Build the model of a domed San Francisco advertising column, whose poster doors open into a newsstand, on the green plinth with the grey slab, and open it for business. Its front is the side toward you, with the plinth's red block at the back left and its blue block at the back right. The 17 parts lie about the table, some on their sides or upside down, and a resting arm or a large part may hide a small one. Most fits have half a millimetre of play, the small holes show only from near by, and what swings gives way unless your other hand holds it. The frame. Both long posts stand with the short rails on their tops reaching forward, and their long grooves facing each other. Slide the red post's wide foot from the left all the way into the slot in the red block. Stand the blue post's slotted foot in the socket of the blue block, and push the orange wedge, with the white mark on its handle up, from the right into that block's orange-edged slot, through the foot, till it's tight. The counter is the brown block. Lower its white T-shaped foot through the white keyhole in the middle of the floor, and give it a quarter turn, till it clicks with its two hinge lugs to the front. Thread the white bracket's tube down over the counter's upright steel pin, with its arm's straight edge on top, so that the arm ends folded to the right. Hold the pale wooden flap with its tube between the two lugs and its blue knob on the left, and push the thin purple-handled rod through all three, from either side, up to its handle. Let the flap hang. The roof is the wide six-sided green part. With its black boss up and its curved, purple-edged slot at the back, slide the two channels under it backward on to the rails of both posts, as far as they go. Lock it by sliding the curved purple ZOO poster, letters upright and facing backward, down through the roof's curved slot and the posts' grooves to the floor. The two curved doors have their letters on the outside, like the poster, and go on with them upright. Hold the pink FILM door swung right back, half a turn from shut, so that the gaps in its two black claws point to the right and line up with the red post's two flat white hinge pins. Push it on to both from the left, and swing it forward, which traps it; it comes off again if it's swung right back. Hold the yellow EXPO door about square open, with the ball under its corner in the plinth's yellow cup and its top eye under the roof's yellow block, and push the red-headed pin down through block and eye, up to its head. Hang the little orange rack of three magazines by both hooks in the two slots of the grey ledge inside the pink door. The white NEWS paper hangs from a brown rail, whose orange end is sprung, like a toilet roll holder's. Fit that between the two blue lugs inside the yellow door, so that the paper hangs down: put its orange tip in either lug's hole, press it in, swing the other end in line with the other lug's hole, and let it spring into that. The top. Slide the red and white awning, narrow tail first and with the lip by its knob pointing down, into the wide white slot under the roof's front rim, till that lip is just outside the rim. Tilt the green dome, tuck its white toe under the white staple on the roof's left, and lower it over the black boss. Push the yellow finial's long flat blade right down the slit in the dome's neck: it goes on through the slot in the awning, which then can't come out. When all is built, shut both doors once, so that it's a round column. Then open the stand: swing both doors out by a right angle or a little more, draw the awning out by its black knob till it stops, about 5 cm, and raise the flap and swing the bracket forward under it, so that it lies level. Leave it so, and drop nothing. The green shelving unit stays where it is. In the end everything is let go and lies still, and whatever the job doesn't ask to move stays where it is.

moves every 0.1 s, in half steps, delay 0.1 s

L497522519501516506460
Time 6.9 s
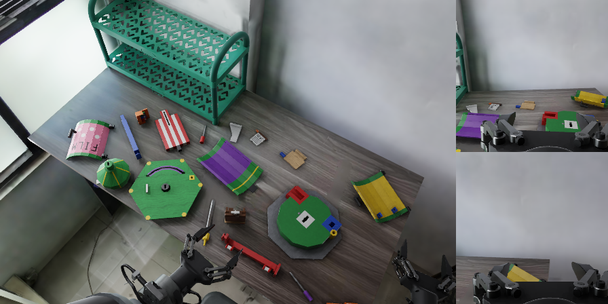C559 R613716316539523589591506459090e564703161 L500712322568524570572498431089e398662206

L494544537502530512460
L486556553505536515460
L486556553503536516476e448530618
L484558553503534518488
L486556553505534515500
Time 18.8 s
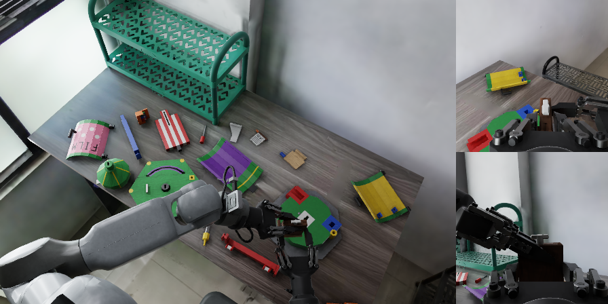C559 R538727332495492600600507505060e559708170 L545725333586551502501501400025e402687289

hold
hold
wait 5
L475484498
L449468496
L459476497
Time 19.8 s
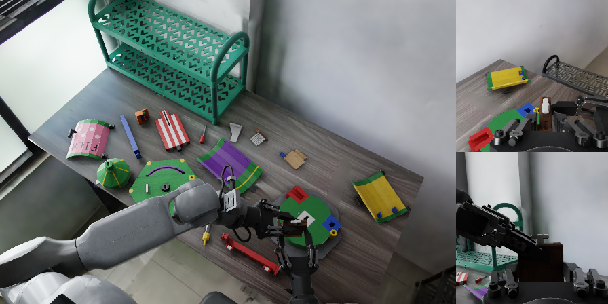C559 R538727332495492600600507505060e559708170 L542723333586551502502501400025e400685289

L472474488492496491540
L471464480485494480540e455460473
Re517498503 L473466482482492477540e458464466
Re521498503 L481474481480492475523
L488476478475492474512
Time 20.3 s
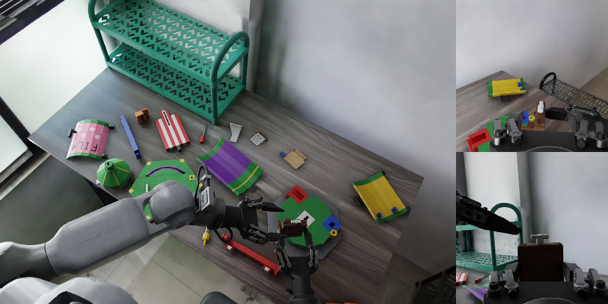C559 R538727332496493600600508505060e559708170 L535714330592538501505491401071e391677282

L487480482475492474500
L490484485477490473500
L490490485475490474500
L489494484475490474500
L488498488477490473500
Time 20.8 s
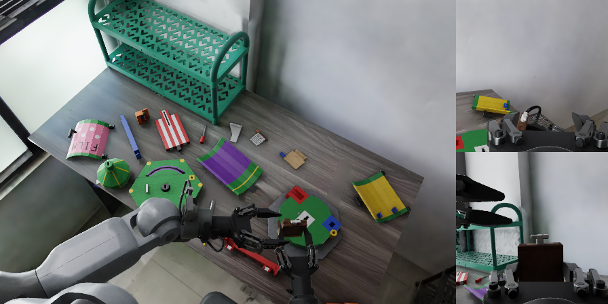C559 R538727332495493600600507505060e562707169 L533708325599512503507466406078e390681268

R523492480 L490502487478492475500
R544486460e541476463 L490506489478492477500
R544488460 L492506491485494484500
R525480466500492510490 L492508489483494482500
R513466466500484524490 L490504487478492475500
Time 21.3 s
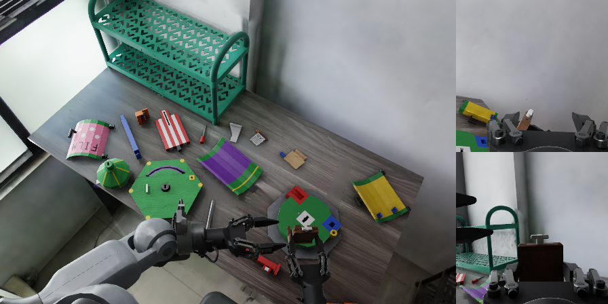C559 R544724325493492599599512508060e568703165 L531707322599492509504451413078e393685257

R510468472501480528490 L489516484475490474500
R505478483501480528490 L489520484475490474500
R503482491502480528490 L489524484475490474500
R503482495502480528490 L489530484475492474500
R504486497501480528490 L487534482475492474500
